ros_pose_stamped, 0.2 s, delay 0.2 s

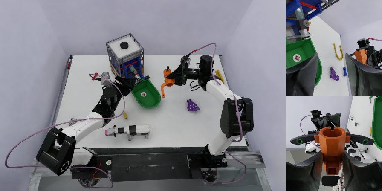R 366 -104 264, 19 97 -12, 6 -14 -99, 36. L 366 93 242, 94 -33 -7, -11 -50 86, 53. Camera -169 60 981, 52 -3 -86, -3 -100 2
right_pose: {position: {x: 0.3660, y: -0.1043, z: 0.2636}, orientation: {x: -0.748, y: 0.038, z: -0.091, w: 0.656}}
right_gripper: {position: 0.0360}
left_pose: {position: {x: 0.3656, y: 0.0934, z: 0.2415}, orientation: {x: 0.688, y: 0.251, z: 0.525, w: 0.434}}
left_gripper: {position: 0.0533}

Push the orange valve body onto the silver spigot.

right_pose: {position: {x: 0.3661, y: -0.1043, z: 0.2638}, orientation: {x: -0.748, y: 0.037, z: -0.092, w: 0.656}}
right_gripper: {position: 0.0000}
left_pose: {position: {x: 0.3375, y: 0.0318, z: 0.2577}, orientation: {x: 0.650, y: 0.232, z: 0.406, w: 0.598}}
left_gripper: {position: 0.0539}
